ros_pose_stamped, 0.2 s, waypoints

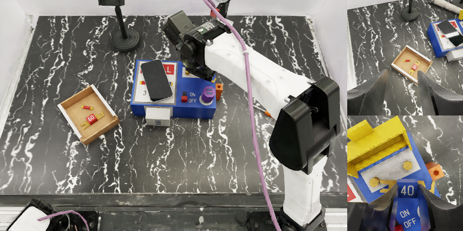R 419 -92 131, 54 -33 -77, -51 -86 1, 28. L 213 361 381, 91 -28 -31, -29 -96 4, 42. Camera -2 1 717, 42 0 -91, 0 -100 0
right_pose: {position: {x: 0.4191, y: -0.0921, z: 0.1307}, orientation: {x: 0.908, y: -0.246, z: 0.326, w: 0.096}}
right_gripper: {position: 0.0276}
left_pose: {position: {x: 0.2131, y: 0.3613, z: 0.3810}, orientation: {x: 0.803, y: -0.106, z: 0.578, w: 0.101}}
left_gripper: {position: 0.0423}

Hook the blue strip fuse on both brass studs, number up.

right_pose: {position: {x: 0.4191, y: -0.0919, z: 0.1284}, orientation: {x: 0.909, y: -0.245, z: 0.324, w: 0.097}}
right_gripper: {position: 0.0000}
left_pose: {position: {x: 0.2131, y: 0.3613, z: 0.3811}, orientation: {x: 0.803, y: -0.106, z: 0.578, w: 0.100}}
left_gripper: {position: 0.0425}
